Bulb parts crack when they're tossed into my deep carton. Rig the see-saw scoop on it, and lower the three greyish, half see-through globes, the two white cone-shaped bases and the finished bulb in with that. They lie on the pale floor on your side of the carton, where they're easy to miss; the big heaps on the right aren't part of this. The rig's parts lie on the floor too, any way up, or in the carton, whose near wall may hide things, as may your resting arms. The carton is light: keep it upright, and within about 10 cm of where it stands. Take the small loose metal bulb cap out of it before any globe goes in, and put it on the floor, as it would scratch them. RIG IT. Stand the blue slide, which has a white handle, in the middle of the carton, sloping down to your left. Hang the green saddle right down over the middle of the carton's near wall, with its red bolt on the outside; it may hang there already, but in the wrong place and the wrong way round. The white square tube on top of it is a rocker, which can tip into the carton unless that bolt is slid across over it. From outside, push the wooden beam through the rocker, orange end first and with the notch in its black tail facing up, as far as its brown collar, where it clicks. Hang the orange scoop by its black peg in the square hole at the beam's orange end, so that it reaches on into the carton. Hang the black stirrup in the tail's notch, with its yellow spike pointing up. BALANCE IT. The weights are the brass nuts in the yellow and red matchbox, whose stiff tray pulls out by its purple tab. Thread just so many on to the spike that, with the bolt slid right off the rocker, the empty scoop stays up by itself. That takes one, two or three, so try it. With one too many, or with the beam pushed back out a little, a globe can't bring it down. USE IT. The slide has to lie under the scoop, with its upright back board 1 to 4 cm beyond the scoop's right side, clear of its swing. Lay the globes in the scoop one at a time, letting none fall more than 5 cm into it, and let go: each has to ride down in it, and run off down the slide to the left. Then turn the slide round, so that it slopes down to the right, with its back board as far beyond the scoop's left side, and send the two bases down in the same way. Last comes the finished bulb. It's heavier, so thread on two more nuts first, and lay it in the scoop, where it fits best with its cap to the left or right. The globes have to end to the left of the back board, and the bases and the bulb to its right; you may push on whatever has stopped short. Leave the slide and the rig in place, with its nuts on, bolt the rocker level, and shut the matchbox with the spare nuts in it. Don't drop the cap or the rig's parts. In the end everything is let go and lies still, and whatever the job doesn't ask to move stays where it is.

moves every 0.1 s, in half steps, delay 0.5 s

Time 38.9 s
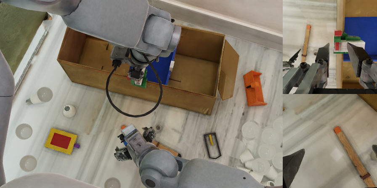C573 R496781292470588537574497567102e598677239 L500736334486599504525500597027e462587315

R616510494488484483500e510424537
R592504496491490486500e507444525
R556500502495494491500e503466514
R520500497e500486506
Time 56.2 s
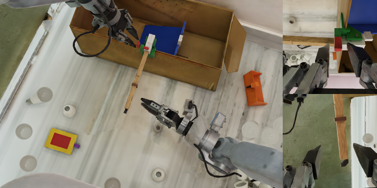C573 R504746317416500554500600500051e602667248 L503740363547587485530500595027e432608322

hold
hold
R488500508 L508516497
R477500514 L517530494
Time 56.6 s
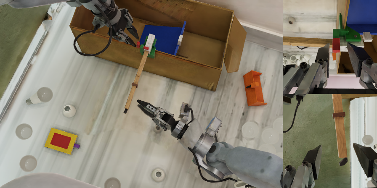C573 R503747316417500556501600501051e602669247 L503740363548587485530500595027e433609322

R472498518500504500500 L520538491
R473500520 L521538493
R472498516 L511522496
R474498517501502502500e486518496 L504508499
R489500512e493514492 L499500504
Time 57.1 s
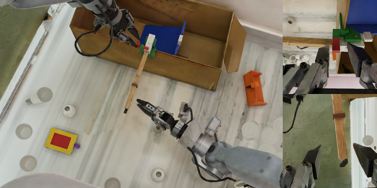C573 R500747317417500556500600500051e601670247 L504742362548587484531500595027e434610322

R498500505 L499498504
hold
hold
R501502502500502500460 L499500503502498499472
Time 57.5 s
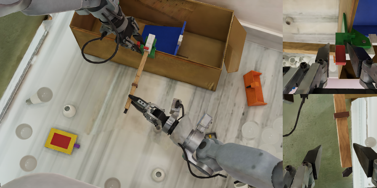C573 R495747321419500558500600500051e599671248 L507747361547587484531501595027e437614323

R500502500500500500460 L499500503502498499472
R500500500500500500466 L497500499500500500483
R500500500500500500485 L498500501500500500488
R500500500500500500491 L498500501500500500488
